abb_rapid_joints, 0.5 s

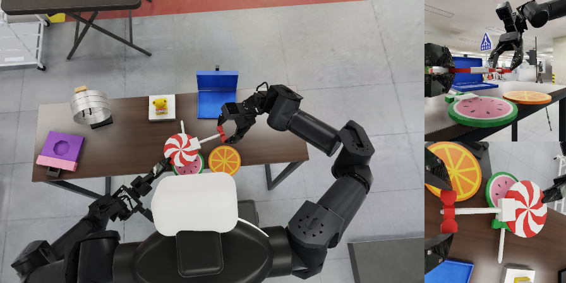R joints -61 -47 79 -89 -19 14 61, 429 -97 93, -15 57 -81, 97 25 -1, 68. L joints 4 56 -46 -96 -59 -9 40, 346 116 95, 64 -77 0, 0 0 -100, 7. Camera 38 -32 1269, 30 -2 -95, -11 -99 -1
T_ROB_R: MoveAbsJ [-60.5,-47.0,79.3,-89.1,-18.7,13.7,61.0], vmax, fine, tool0;
T_ROB_R: g_MoveTo 67.9;
T_ROB_L: MoveAbsJ [4.0,56.3,-46.1,-95.6,-58.9,-9.4,39.5], vmax, fine, tool0;
T_ROB_L: g_MoveTo 7.0;

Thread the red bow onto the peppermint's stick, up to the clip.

T_ROB_R: MoveAbsJ [-60.5,-42.9,79.7,-94.4,-19.1,21.7,57.5], vmax, fine, tool0;
T_ROB_R: g_MoveTo 27.1;
T_ROB_L: g_MoveTo 0.0;
